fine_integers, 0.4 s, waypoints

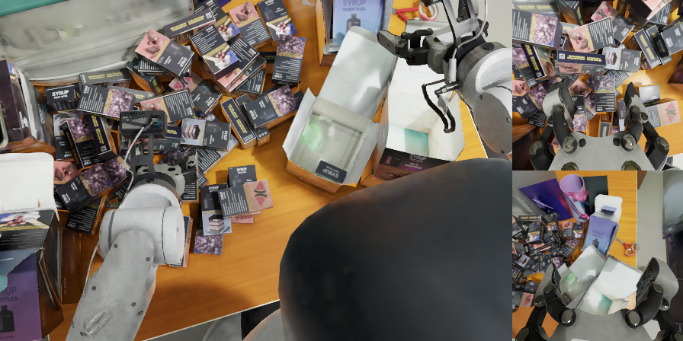R 464 -250 319, 82 10 -57, 12 -99 0, 121. L 409 168 135, 61 -14 -78, -22 -98 1, 79. Camera 165 76 1022, 20 -5 -98, -26 -97 0
46393,-24978,31851,-27297,-1665,-14332,12060,40858,16757,13510,28705,-3160,10193,7900

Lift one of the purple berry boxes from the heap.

46393,-24978,31851,-27297,-1665,-14332,12060,40290,15143,5581,29352,-3488,8461,7001
